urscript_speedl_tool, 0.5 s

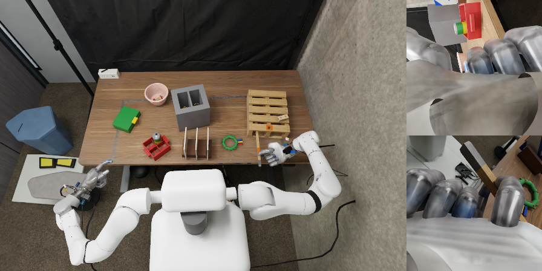R 299 1264 533, -98 12 -14, -15 -97 22, 11, tips -44 -159 215, -46 -192 218, -19 -163 137, 2 -167 131, 22 -172 125. L -511 1220 439, 96 -7 27, -17 65 74, 91, tips -54 115 214, -58 225 215, -11 152 136, 10 155 132, 31 158 127. Camera 1350, -1 89 46, 100 1 0

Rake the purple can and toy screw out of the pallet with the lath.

speedl(in_tool([-0.136, -0.003, -0.024, 0.23, -0.04, -0.06]), a=5) # right
rq_move(255) # right
set_thumb([0.000, 0.000, 0.000]) # right
set_index([0.000, 0.000, 0.000]) # right
set_middle([0.000, 0.000, 0.000]) # right
set_ring([0.000, 0.000, 0.000]) # right
set_little([0.000, 0.000, 0.000]) # right
speedl(in_tool([0.000, 0.000, 0.000, 0.00, 0.00, 0.00]), a=5) # left
rq_move(14) # left
set_thumb([0.000, 0.000, 0.000]) # left
set_index([0.000, 0.000, 0.000]) # left
set_middle([0.000, 0.000, 0.000]) # left
set_ring([0.000, 0.000, 0.000]) # left
set_little([0.000, 0.000, 0.000]) # left
